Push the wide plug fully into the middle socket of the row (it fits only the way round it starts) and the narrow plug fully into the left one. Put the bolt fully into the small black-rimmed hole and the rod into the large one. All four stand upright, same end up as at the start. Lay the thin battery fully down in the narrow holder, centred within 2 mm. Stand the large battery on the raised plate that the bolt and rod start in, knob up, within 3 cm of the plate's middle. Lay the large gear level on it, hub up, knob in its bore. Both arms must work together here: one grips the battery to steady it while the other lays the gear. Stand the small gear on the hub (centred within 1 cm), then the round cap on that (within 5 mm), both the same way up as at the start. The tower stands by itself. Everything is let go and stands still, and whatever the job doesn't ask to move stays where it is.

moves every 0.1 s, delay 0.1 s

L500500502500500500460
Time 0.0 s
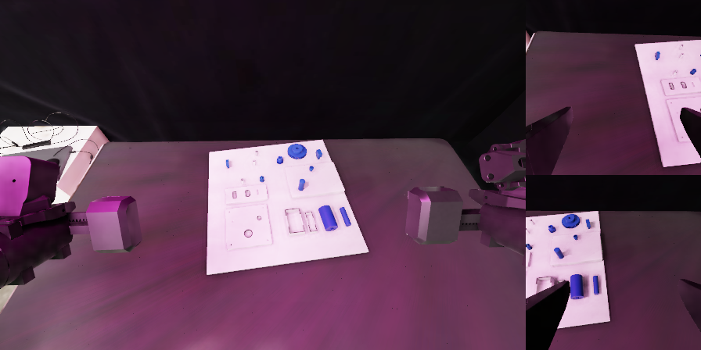C553 R564573294499564576600499502086 L439572292497565576600500504087

L501500504500500500460
L503501513500499500460
L504502520499499500482
L507505533499499499500
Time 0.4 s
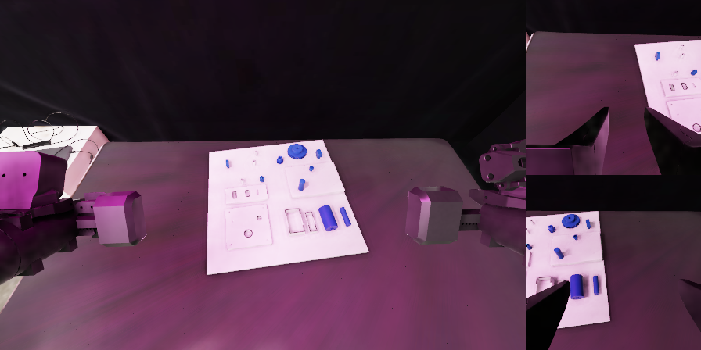C553 R564573294499564576600499502086 L440573295497565576600500504030

L510508543499498499500
L515514551498498499500
L518518554498498499500
L520523553499498499500
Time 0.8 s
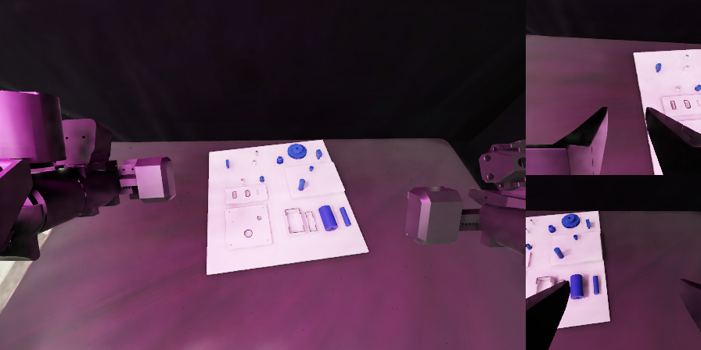C553 R564573294499565576600499502086 L445579316496568573600499506030

L521526551499497500500
L523530548
L524534546499497500500
L525538542
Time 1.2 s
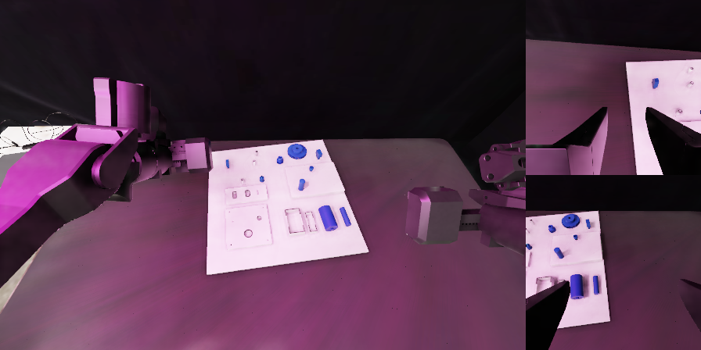C553 R564573294499565576600499502086 L454592335493569572600500510030

L525539540499497499500
L526541535
L526542531499498500500
L523538525
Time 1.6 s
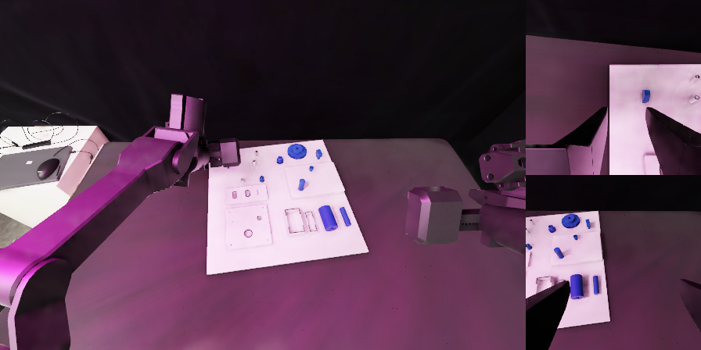C553 R564573294499565576600499502086 L463607348491570570599500513030

L520534520
L514524513501499500500
L510518509
L506510505
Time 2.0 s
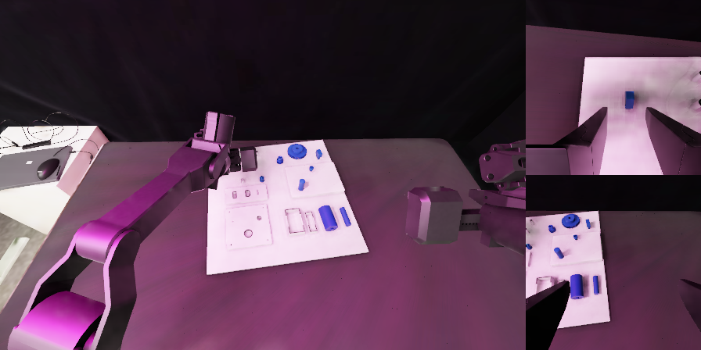C553 R564573294499565576600499502086 L470621355490571570599501514030

L504504504
hold
hold
L499498501
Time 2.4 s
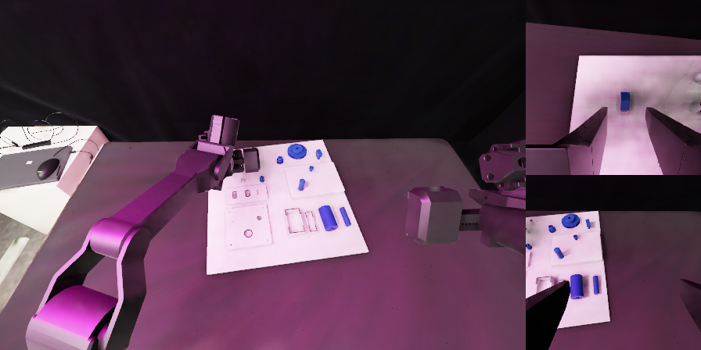C553 R564573294499565576600499502086 L471623356489571570599501514030

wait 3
L500500501
L500502502
L500506506500501500500
L500509510500502500500
L499512511
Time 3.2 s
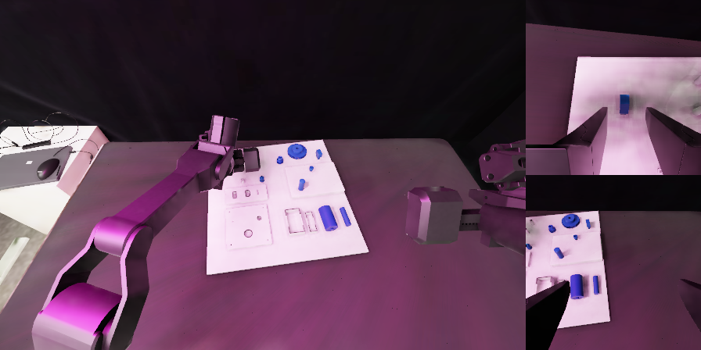C553 R564573294499565576600499502086 L471624357490570570599501514030

L499512510500502500500
L499511509
L500509507
L501506505
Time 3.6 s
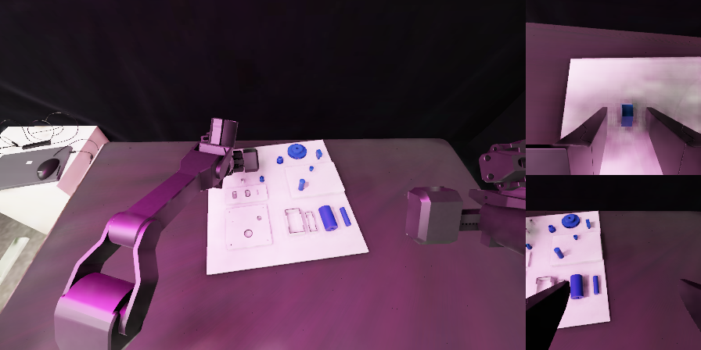C553 R564573294499565576600499502086 L471629361492570570599500511030

L500504503
hold
hold
L500500500500500500470
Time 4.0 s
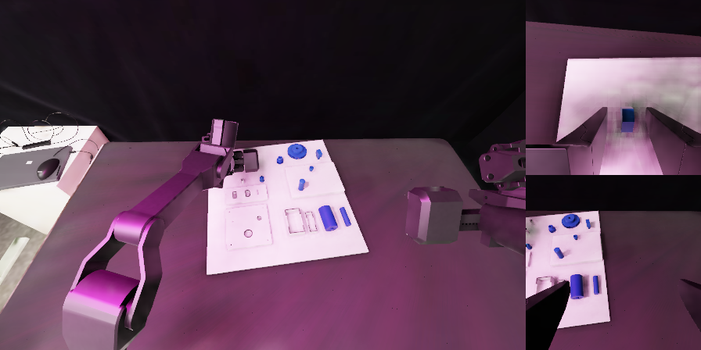C553 R564573294499565576600499502086 L471630362492570570599500512030

L500500500500500500470
L500500500500500500484
L500500500500500500494
L500500500500500500494
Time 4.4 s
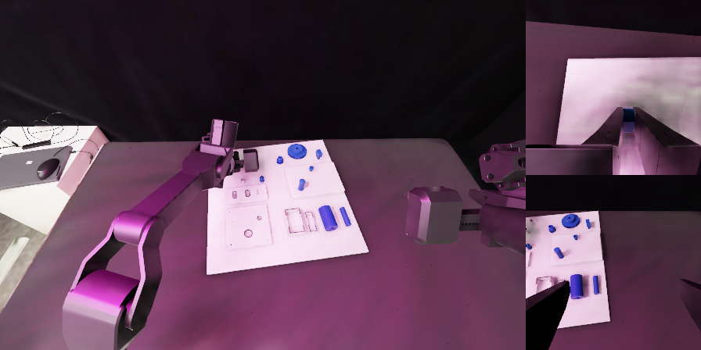C553 R564573294499565576600499502086 L471630362492570570599500512007

L500500500500500500494
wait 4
L500498500
L500496500
L502489497
L503485493499500499494
L507486478498500496494
L513491464497499494494
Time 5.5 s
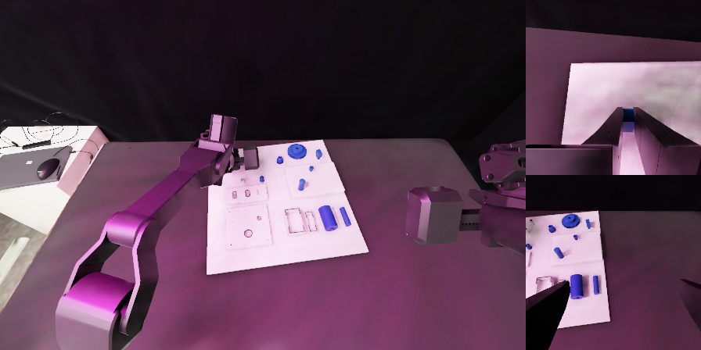C553 R564573294499565576600499502086 L471626360492571570599500512007

L514496452496499493494
L513500448496499493494
L509503455496499494494
L506503464497499496494
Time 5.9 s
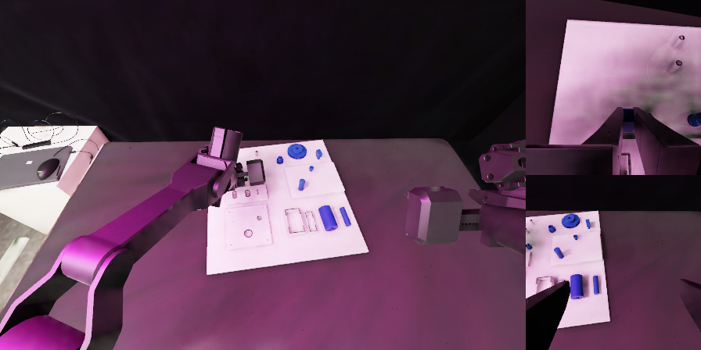C553 R564573294499565576600499502086 L476624342497575566599492514007

L503506479
L501509489
L500508497
L500506499
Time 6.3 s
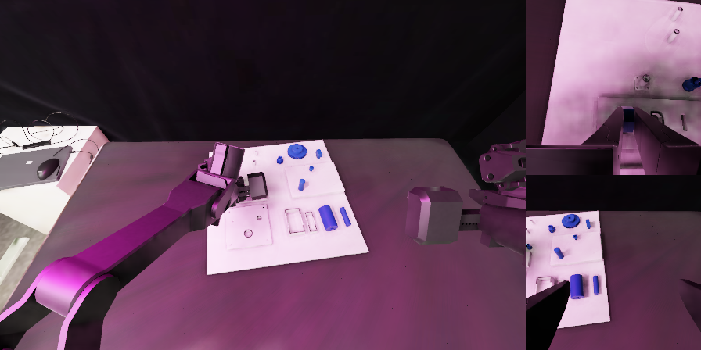C553 R564573294499565576600499502086 L477626334499576565598489515007

L500502500
hold
hold
hold
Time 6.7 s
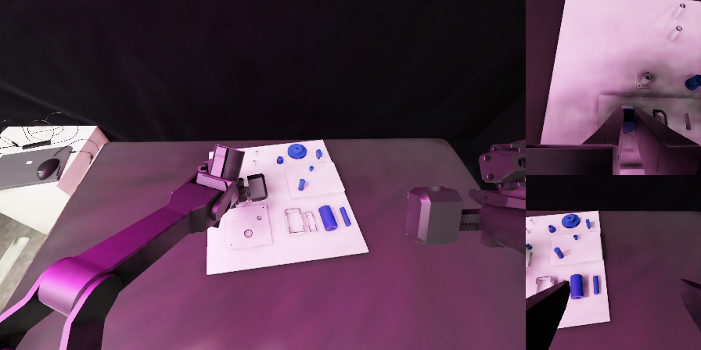C553 R564573294499565576600499502086 L477627334499576565598489515007

L500503500500500499494
L500505500
L500505499
L500503499
L499502500
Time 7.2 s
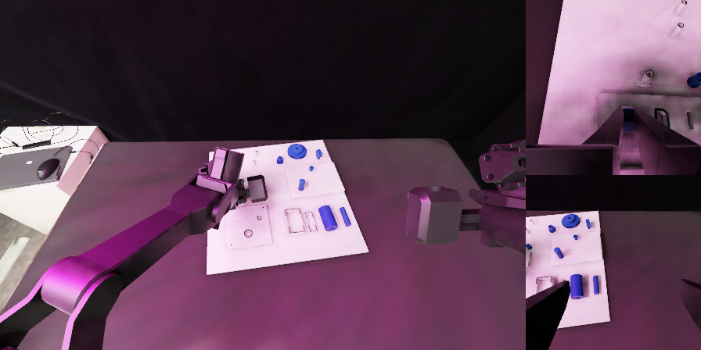C553 R564573294499565576600499502086 L477628334499576565598488514007

L498502500
L498501500
L498501500
L497501499
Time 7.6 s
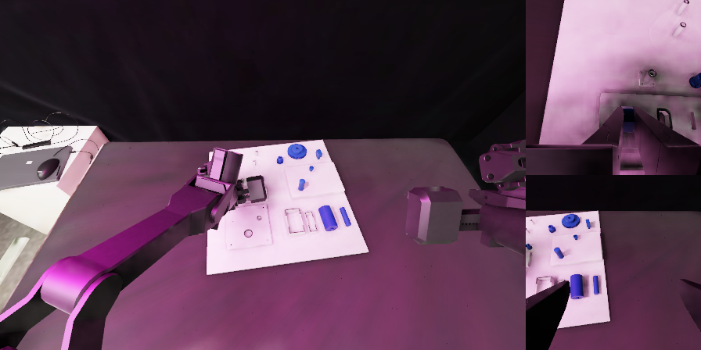C553 R564573294499565576600499502086 L477628334500576565598488515007

L497501499
L500501500499500504494
L502501501498500507494
L502500502499500508494
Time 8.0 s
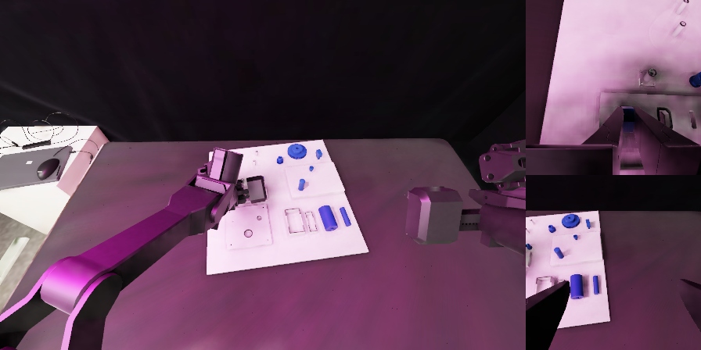C553 R564573294499565576600499502086 L477628334497576564599492514007

L501501503499500507494
L502501503500500505494
L501501502501500503494
L500502500503500502494
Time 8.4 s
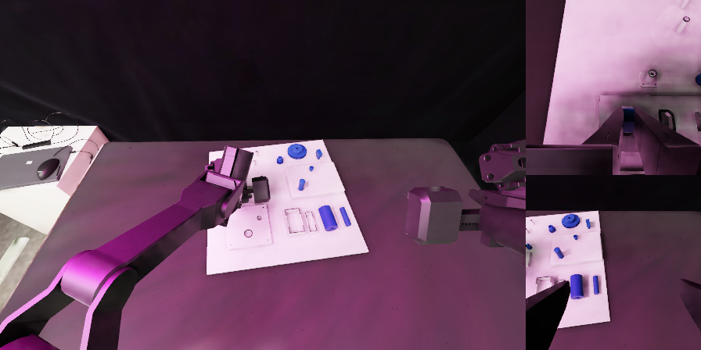C553 R564573294499565576600499502086 L477629334491576564599499514007

L500502499505500501494
L500502498506500501494
L500502498505500501494
hold
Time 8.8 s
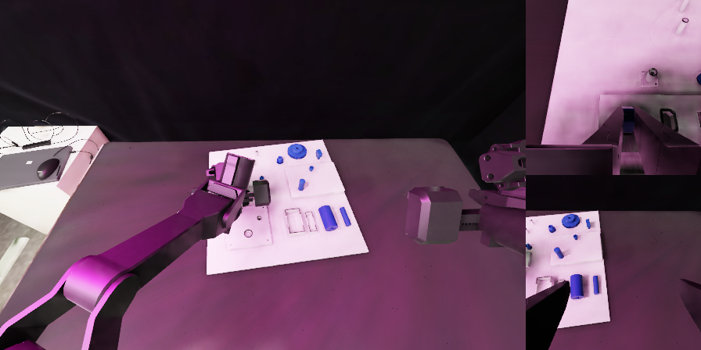C553 R564573294499565576600499502086 L477630334490572569599500514007

hold
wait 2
L500501500
L500504499
L500504500
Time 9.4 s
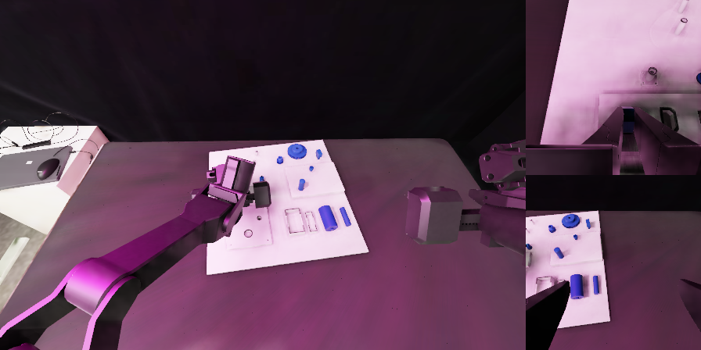C553 R564573294499565576600499502086 L478630334490571570599500514007

L500505500
L500503500
L500502500
L500501500500500500515
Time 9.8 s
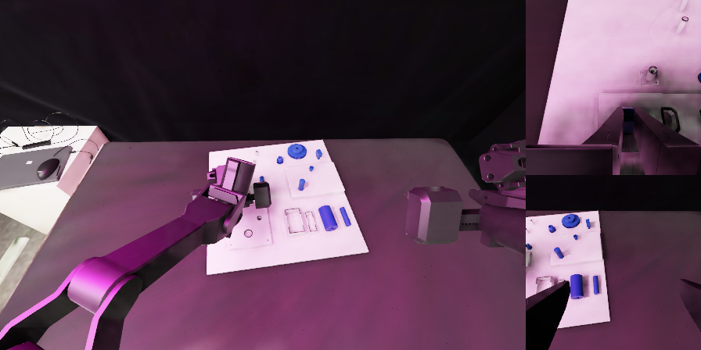C553 R564573294499565576600499502086 L478631334490570570599500514007

L500498500500500500515
L500499499500500500514
hold
hold
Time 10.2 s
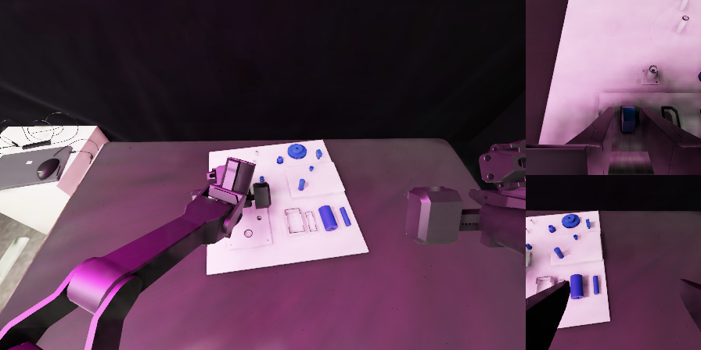C553 R564573294499565576600499502086 L477631334490570570599500514020

hold
hold
R500500502500500500460 L500499499
R499500504500500500460 L500497499
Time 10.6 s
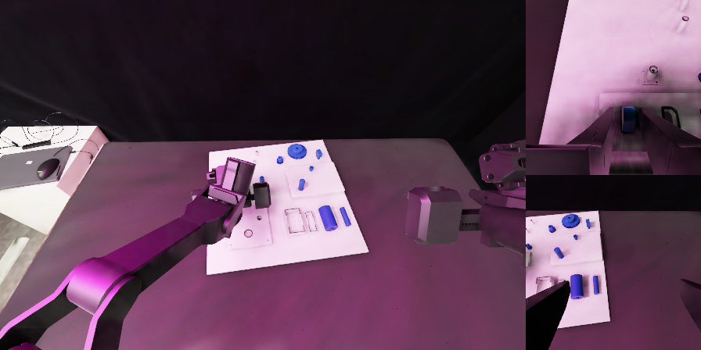C553 R564573294499565576600499502079 L477630334490570570599500514020

R498501513500499500462 L500491496
R496501521500498500483 L501485494
R494504534 L496478491
R492507544500497500500 L489475489499501500500
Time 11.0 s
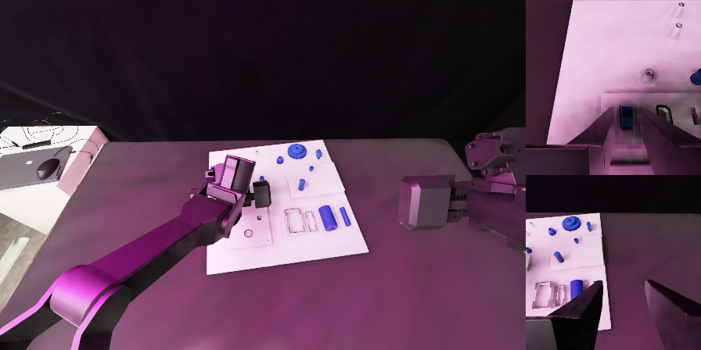C553 R562574301497565576600500504034 L477626332490570570599501513020

R489513553499497500500 L473472486499503499500
R488517556499497499500 L461473485499505499500
R485522556500496500500 L453475481499506500500
R485525554500496500500 L452476477500507500500
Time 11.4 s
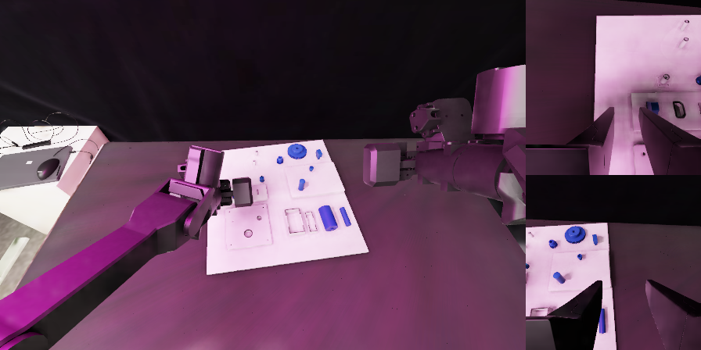C553 R558580321494566575600500508034 L466615327494571570600499510020

R485530552500497500500 L453476472502508500500
R484532550500496500500 L454478468503508500500
R483538547500496500500 L459480464503508500500
R483540544499497500500 L463481463504508501500
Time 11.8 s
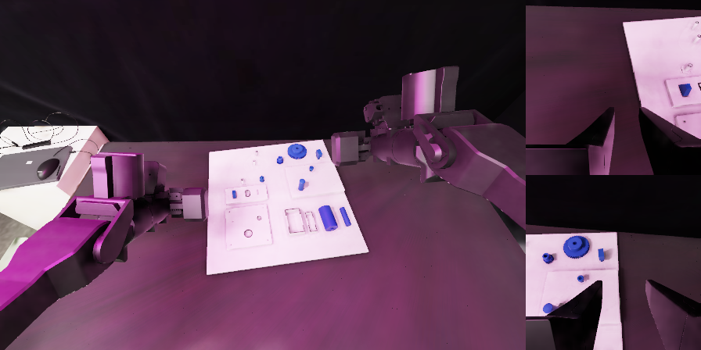C553 R551595344490567574599500514034 L445604313503569572600498498020

R483542540499497499500 L471485465505507501500
R483543537500497499500 L477488467505506502500
R485540530500497500500 L485493475504505502500
R487536524 L489495482503503501500
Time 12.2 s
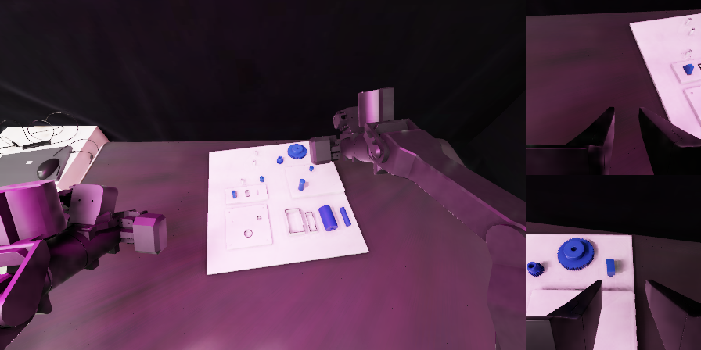C553 R544611357488568573598499517034 L436599301508565576600499490020

R490526516 L495498490
R493518512500499500500 L498499494501501500500
R496510507 L500500498
R498505503
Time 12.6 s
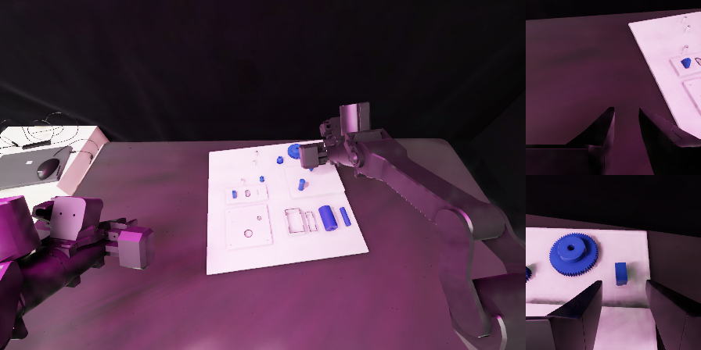C553 R541622363486568572598499519034 L434598297509563577599500488020

R499501501
hold
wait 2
R499501502500499500500
R499502503
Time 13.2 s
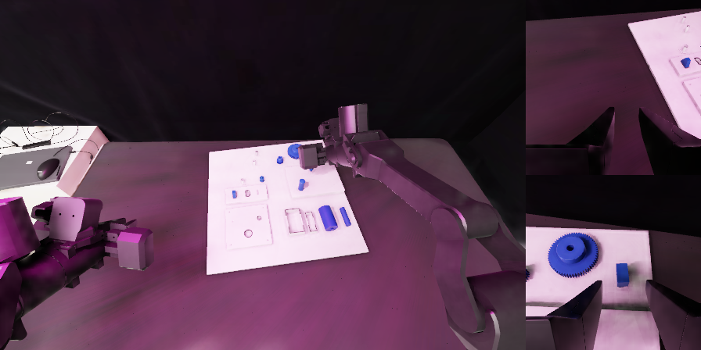C553 R541623364486568572598499519034 L434598297510563577599500487020

R498507506500497500500
R498511509501496500500
R499513510500496500500
R498513510
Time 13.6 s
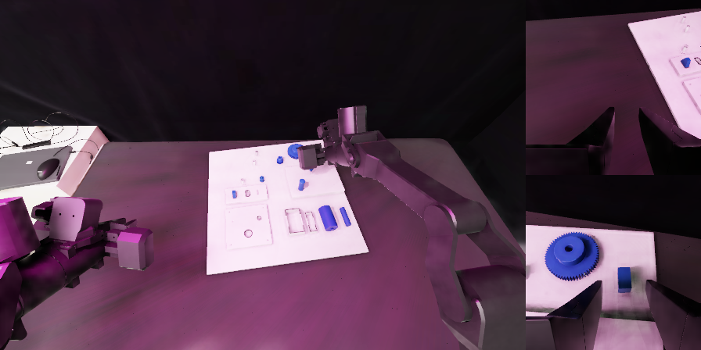C553 R540626366483568572597500523034 L434598297510563577599500487020

R498509509
R498508508
R498506505
R500504503
